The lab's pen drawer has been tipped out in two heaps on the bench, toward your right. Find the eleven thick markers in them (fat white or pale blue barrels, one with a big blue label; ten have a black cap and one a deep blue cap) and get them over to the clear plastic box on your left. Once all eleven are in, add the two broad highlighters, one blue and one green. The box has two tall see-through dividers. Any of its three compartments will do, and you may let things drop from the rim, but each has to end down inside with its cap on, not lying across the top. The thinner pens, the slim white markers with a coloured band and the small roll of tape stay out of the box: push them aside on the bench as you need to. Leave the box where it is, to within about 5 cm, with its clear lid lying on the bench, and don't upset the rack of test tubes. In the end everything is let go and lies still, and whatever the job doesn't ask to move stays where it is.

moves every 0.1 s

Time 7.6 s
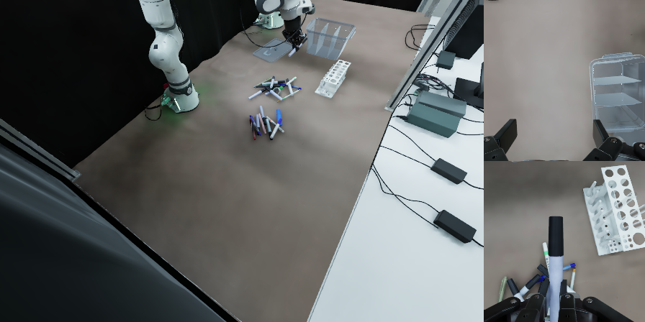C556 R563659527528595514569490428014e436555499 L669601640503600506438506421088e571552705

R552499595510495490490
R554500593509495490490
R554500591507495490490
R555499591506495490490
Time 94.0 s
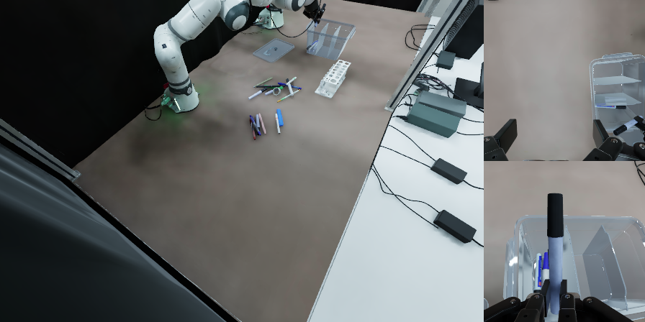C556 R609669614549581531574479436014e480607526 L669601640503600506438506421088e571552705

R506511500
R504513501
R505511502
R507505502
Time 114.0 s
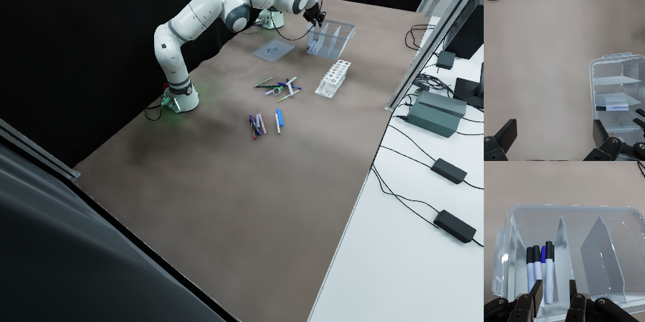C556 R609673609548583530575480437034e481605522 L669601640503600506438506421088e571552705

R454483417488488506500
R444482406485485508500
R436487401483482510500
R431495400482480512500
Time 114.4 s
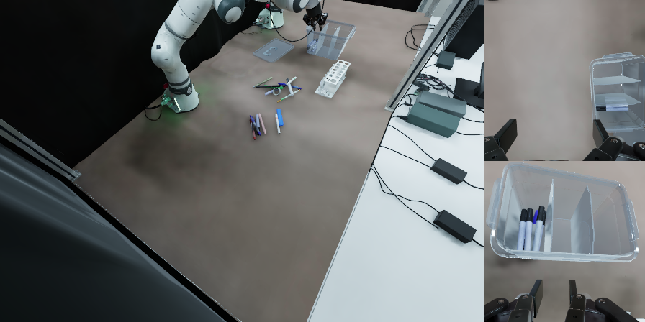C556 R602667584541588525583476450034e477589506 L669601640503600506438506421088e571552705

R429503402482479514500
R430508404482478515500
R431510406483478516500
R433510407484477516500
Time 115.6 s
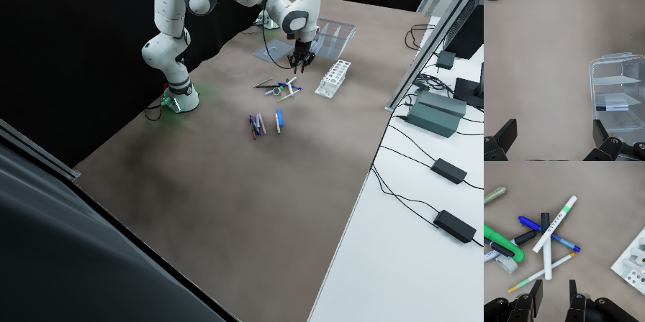C556 R566685510501600501600499506034e460571480 L669601640503600506438506421088e571552705

R477520485499497502500
R482511492
R486505495
R487503495
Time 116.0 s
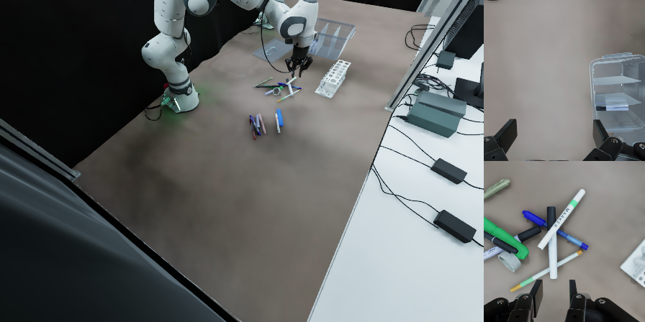C556 R564689508500600501600500507034e459571479 L669601640503600506438506421088e571552705

R488502495
R488502495
R488502494
R490500494
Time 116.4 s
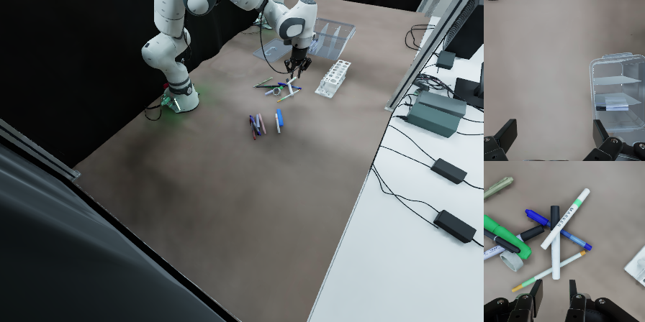C556 R563690508500600500600500509034e459570479 L669601640503600506438506421088e571552705

R493498496
R496496498
R498497501
R500499502
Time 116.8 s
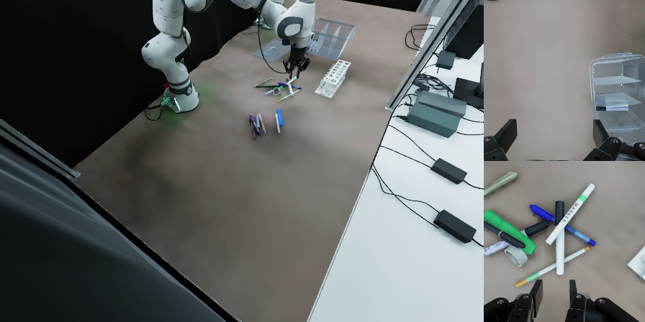C556 R561689506500600498600500509034e457569480 L669601640503600506438506421088e571552705

R500500503
R501501503
R501502503
R501501502
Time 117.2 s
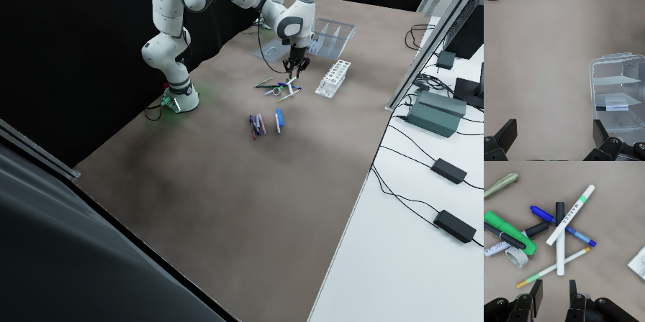C556 R561689507500600499600500509034e457569480 L669601640503600506438506421088e571552705

R501501502
R501501501
R502501501
R502501501
R502501501
R503520501
R504538501501499500500
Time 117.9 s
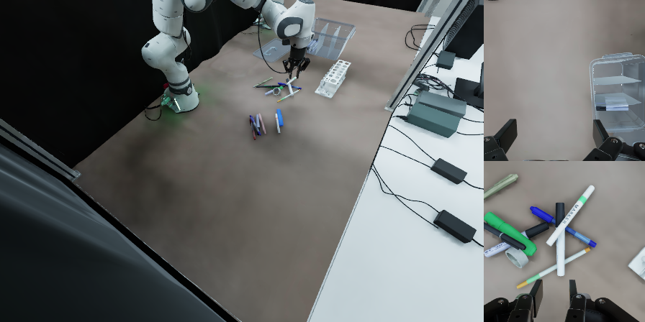C556 R561690507500600500600500508034e458569480 L669601640503600506438506421088e571552705

R505556501
R505567502
R505562502
R505552502
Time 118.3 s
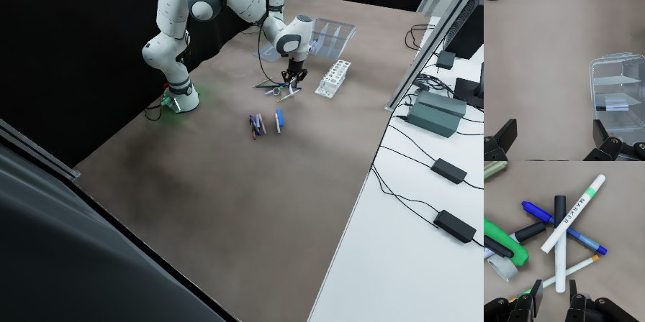C556 R560706507499600503600501510034e464575478 L669601640503600506438506421088e571552705

R504536502
R504523500497500499500
R506512500496501498500
R506506499496501498500
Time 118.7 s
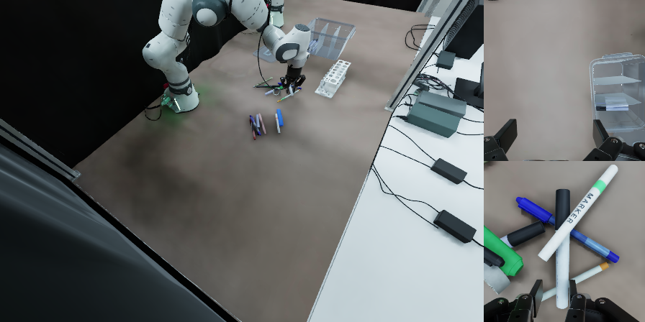C556 R560713507498600504599501510034e467579477 L669601640503600506438506421088e571552705

R506504500496501498500
R506504500496500499500
R505504499496500499500
R505504499496500499500
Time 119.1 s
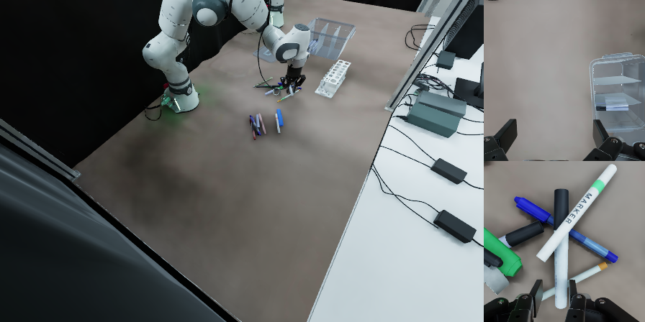C556 R560713507499600502599501510034e467579477 L669601640503600506438506421088e571552705

R505504499497501499500
R504504500
R503503500
R502502500
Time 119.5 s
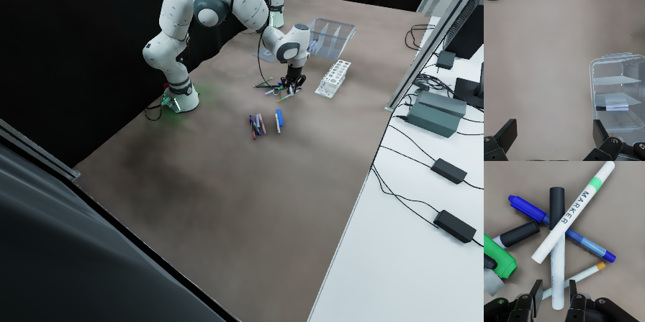C556 R561714507500600500600500509034e468580477 L669601640503600506438506421088e571552705

hold
hold
hold
hold
hold
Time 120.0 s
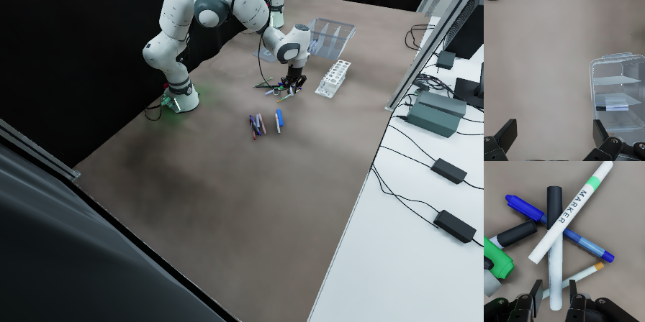C556 R561714507500600500600500509034e468580477 L669601640503600506438506421088e571552705

R499499499500500500465
R499499499500500500465
R499499499500500500468
R499499499500500500484
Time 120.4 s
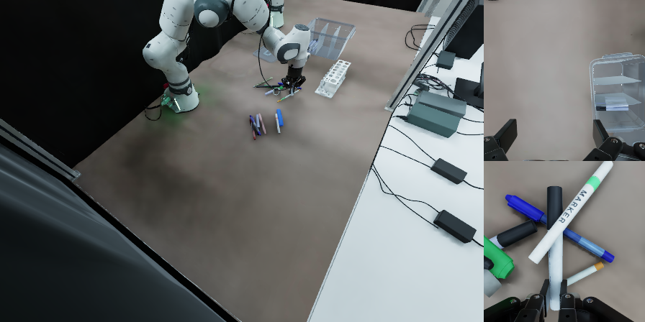C556 R561714507500600500600500509015e468580477 L669601640503600506438506421088e571552705

R499493499495500500485
R499487498491500499485
R499479496483500499490
R499471494477500498490
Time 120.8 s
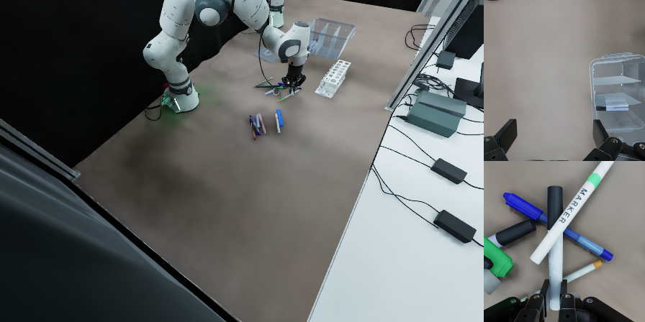C556 R562713506500600492600500509015e468579480 L669601640503600506438506421088e571552705

R498464490472500497490
R498460488470500496490
R499460483472500496490
R499463479474500497490
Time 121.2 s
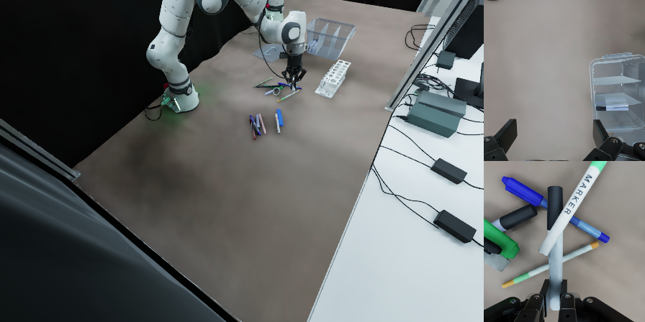C556 R562704504503593463600500509015e467576491 L669601640503600506438506421088e571552705

R500466474481500498490
R501468470487500498490
R501465473493499499490
R499461476496499499490
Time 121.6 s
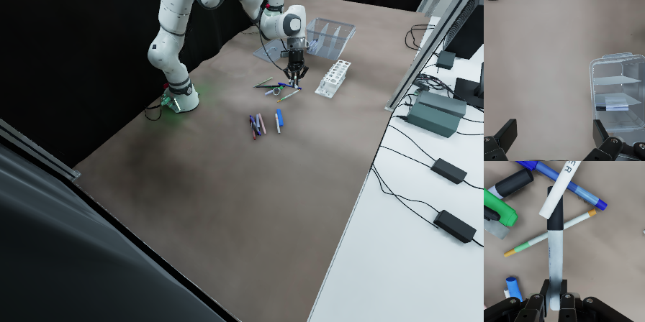C556 R563696497505587451600499508015e465573494 L669601640503600506438506421088e571552705

R497468485
R494477491
R492488496
R490495498501498503490
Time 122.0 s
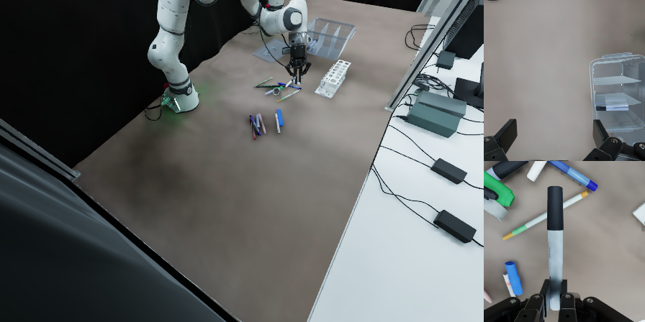C556 R565689494507586449600497508015e463571494 L669601640503600506438506421088e571552705

R489498498501498503490
R490498498501498503490
R490497498501499503490
R492497499
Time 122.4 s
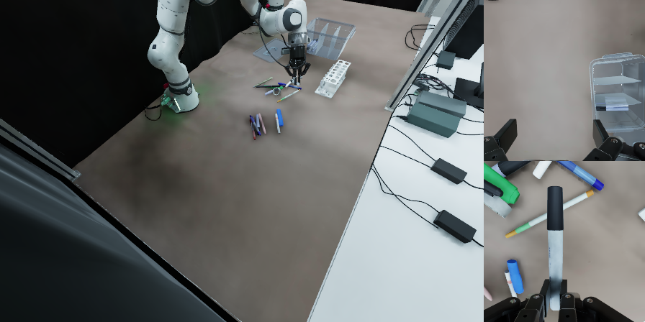C556 R564690493506586449599499510015e462571494 L669601640503600506438506421088e571552705

R493497501
R495498502
R498499502
R500500502
